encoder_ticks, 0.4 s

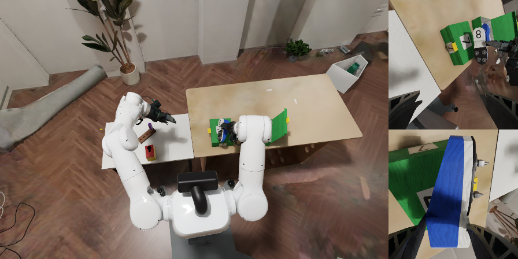R joints 42 -85 -103 -107 11 -1 -27, 498 -217 153, 52 25 -82, 16 91 38, 50. L joints -29 -70 78 -57 -128 45 -70, 506 120 258, -9 -71 -70, -40 -62 68, 79. Camera -127 11 1316, 48 -2 -88, -8 -100 -2
2531,1077,879,835,2168,2032,1741,50,1721,1246,2933,1395,590,2556,1248,79

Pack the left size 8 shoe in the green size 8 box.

2504,1092,827,917,2133,1954,1755,8,1721,1246,2933,1395,590,2555,1248,79
